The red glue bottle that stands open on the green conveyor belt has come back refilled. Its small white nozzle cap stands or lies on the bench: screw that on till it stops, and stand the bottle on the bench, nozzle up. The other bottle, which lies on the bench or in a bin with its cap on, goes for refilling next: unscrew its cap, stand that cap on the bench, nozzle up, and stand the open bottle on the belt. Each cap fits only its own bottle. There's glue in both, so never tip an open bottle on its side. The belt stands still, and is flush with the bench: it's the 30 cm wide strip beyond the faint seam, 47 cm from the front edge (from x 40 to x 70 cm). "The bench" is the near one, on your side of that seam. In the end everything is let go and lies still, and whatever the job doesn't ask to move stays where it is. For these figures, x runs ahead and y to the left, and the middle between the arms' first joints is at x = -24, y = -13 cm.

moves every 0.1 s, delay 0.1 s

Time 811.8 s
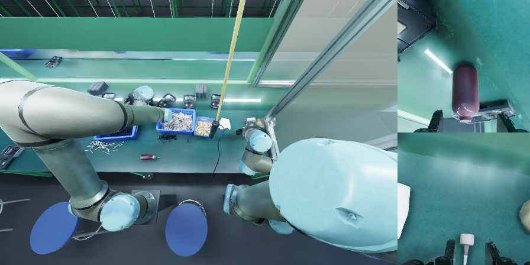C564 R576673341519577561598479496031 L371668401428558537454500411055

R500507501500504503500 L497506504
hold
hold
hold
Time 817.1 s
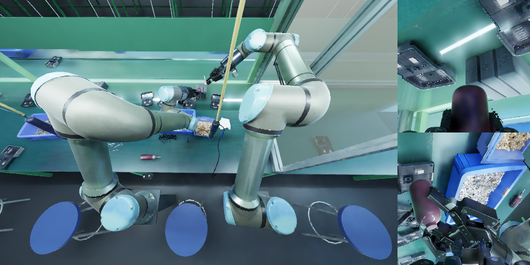C564 R510630401422552465521470407018 L501656406553558562424500565037

R471509510521493517490
R478515504513496510490
R489512499504499503490
R495503499
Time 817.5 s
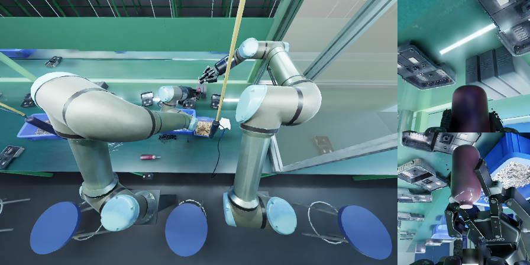C564 R500633404415543470533499406018 L501656406553558562424500565037

hold
hold
hold
hold
hold
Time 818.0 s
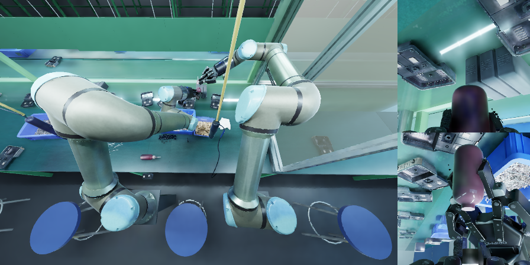C564 R500634404415542470533500406018 L501656406553558562424500565037

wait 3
R501506501
R501512502
R502519503
R502522502
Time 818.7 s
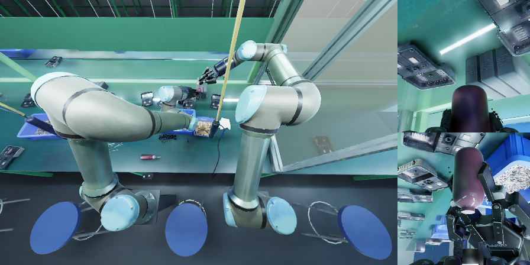C564 R500635405414542470533500406018 L501656406553558562424500565037

R502520502
R501518501
R501514501
R501511500
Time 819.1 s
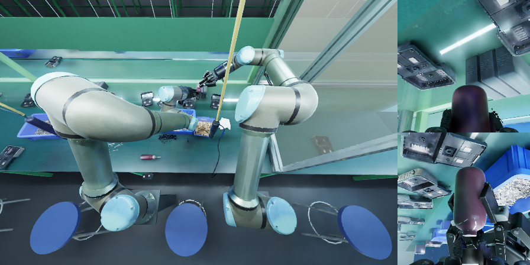C564 R500641405414542470533500406018 L501656406553558562424500565037

R500507500
R500505499
R499504499
R499503499
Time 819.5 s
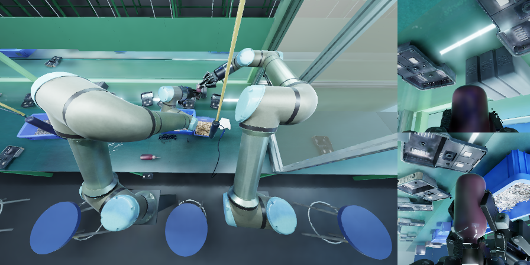C564 R501643405414542470533501406018 L501656406553558562424500565037

R499503500
R499503500
R499503500
hold
hold
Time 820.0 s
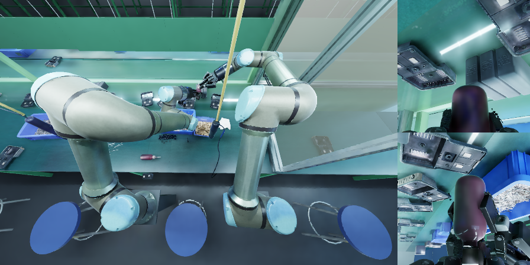C564 R501644405414542470533500406018 L501656406553558562424500565037

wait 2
R500500500500500500514
R500500500500500500514
R500500500500500500514
R500500500500500500507
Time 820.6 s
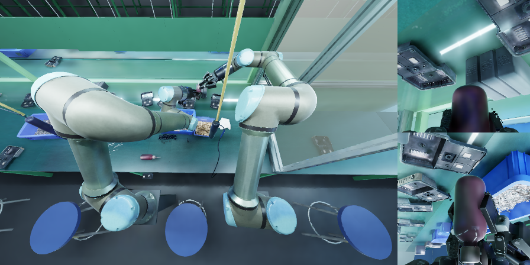C564 R501644405414542470533500406028 L501656406553558562424500565037

R499500500501500495500
R499501500503500490500
R499500499506500483500
R499499499508500479500
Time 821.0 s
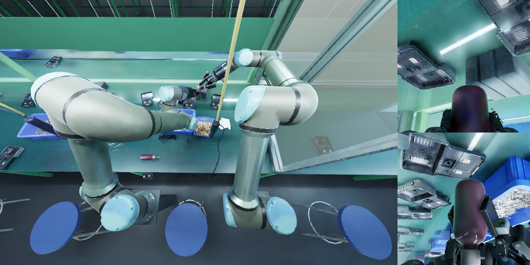C564 R500645405418550471533500406032 L501656406553558562424500565037

R499499499510500473500
R499499500511500469500
R499499500512500467500
R498499500512500467500
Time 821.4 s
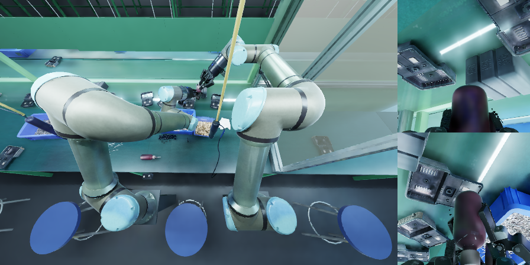C564 R500645405441578479533500406032 L501656406553558562424500565037

R499499500511500468500
R499499500511500468500
R499497501510500472500
R499497501510500476500
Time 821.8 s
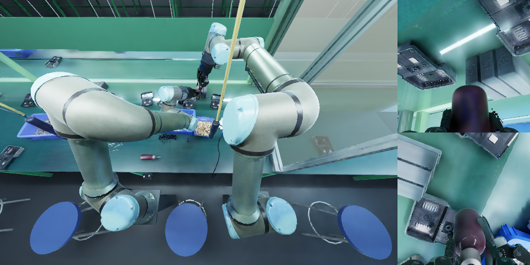C564 R500646405477597491533499406032 L501656406553558562424500565037

R500496501507500483500
R500497500505500487500
R500498500502500493500
R499500500501500497500
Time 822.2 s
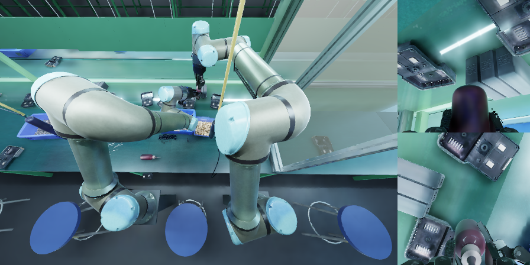C564 R500645405499600499533500406032 L501656406553558562424500565037

R500500501500500500468
R500500501500500500468
R500500500500500500470
R500500500500500500480
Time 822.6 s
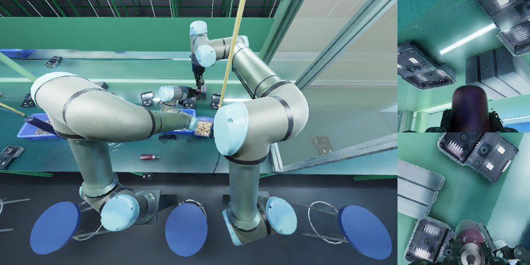C564 R499645405500600500533500406020 L501656406553558562424500565037

R500500500500500500480
R500500500500500500480
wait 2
R500501500
R500502500500501500490
R500504500
R500504500500502500490
R500505500
R500504500500513500490
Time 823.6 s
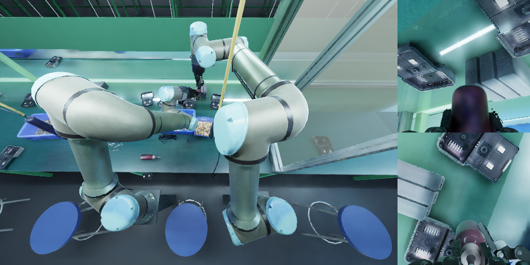C564 R499645405500600500532500405020 L501657406553558562424500565037

R501503500500523500490 L501498500
R501502499500532500490 L501497500
R501502499500531500490 L501497500
R501502499500532500490 L501497500
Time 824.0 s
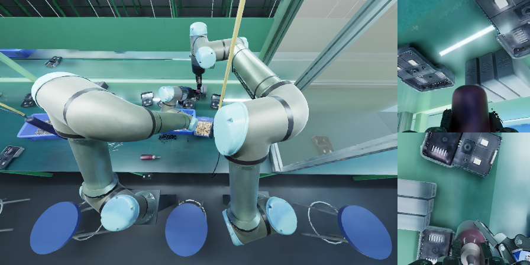C564 R499646405500600500504500400020 L501657406553558562424500565037

R500502500499531500490 L501497500
R500502500499531500490 L500498500
R500503500499531500490 L500498500
R500503499500531500490 L500498500
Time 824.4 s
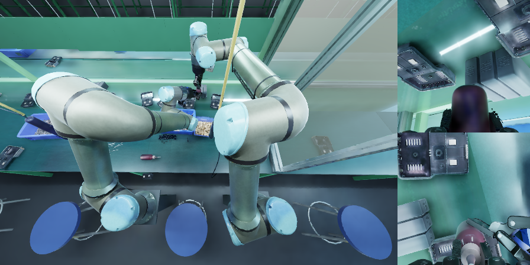C564 R499645405500600500465500406020 L501657406553558562424500565037

R500503499500531500490
R500503499500531500490
R500502499499532500490
R500502499499532500490
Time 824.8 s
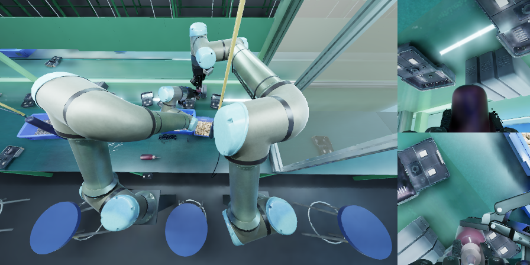C564 R500646405500600500431500427020 L501657406553558562424500565037

R500502500499531500490
R500503500500531500490
R500503500500531500490
R500503500500531500490
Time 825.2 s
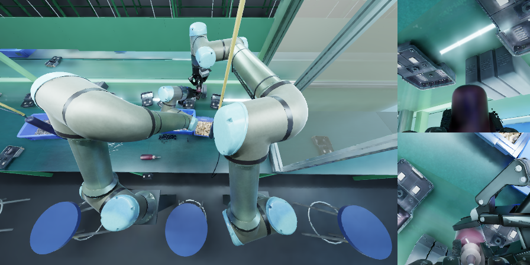C564 R500646405500600500408500460020 L501656406553558562424500565037

R500502499500531500490
R500502499499531500490
R500502499499532500490
R500502499499531500490
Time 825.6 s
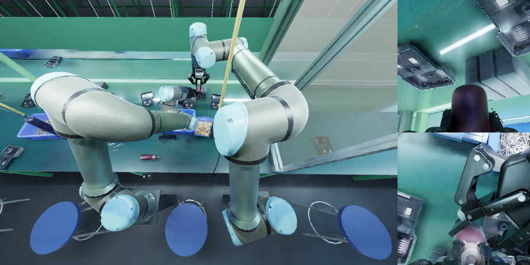C564 R500646405500600500400500498020 L501656406553558562424500565037

R500503500500532500490
R500503500500531500490
R500503500500532500490
R500503499499531500490
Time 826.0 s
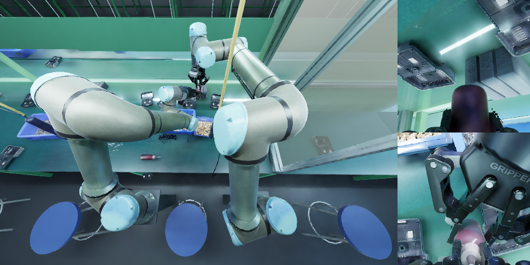C564 R500646405500600500407500538020 L501656406553558562424500565037

R500503499499531500490
R500500500500500500490
R500500500500500500490
R500499500500496500490
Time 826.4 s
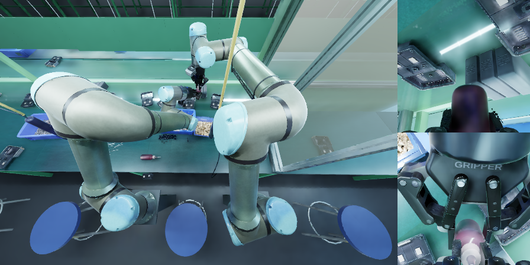C564 R500646405500600500418500558020 L501656406553557562424500565037

R500498499500508500490
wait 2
R500498500
R500497500
R500496500
R500496500
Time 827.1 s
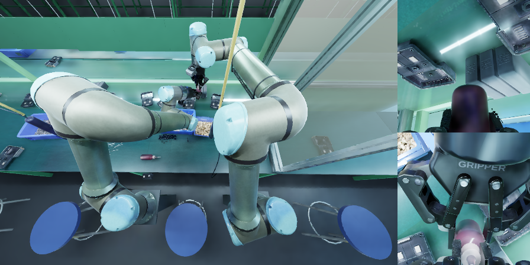C564 R500645405500600500419500559020 L501656406553557562424500565037

R500496500500512500490 L500502500
R500497500500524500490 L500503500
R499497500500532500490 L500503500
R500500500500500500490 L499504499
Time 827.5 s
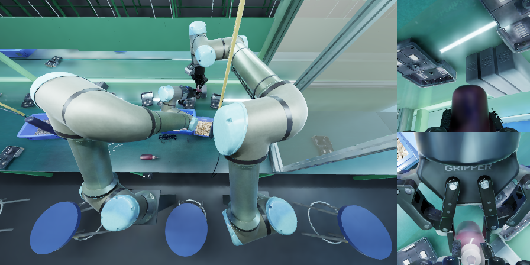C564 R500645405500600500431500573020 L501655406553557563424500565037

R500500500500500500490 L499504499
R500500500500497500490 L499504499
R500499500500509500490 L499503500
L499503500
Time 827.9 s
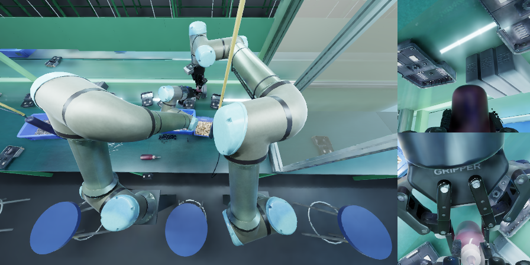C564 R500645405500600500435500576020 L501656406553557562424500565037

L499503500
R500499501500504500490 L499502500
R500499501500508500490 L499502500
R500499501500507500514 L499503500
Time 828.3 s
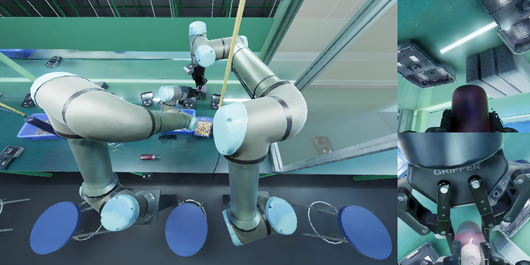C564 R500645405501600500437501578020 L501656406553557562424500565037

R500499501501503500514 L499502500
R500499500501500500514 L499502500
R500499500501500500507
R500488500
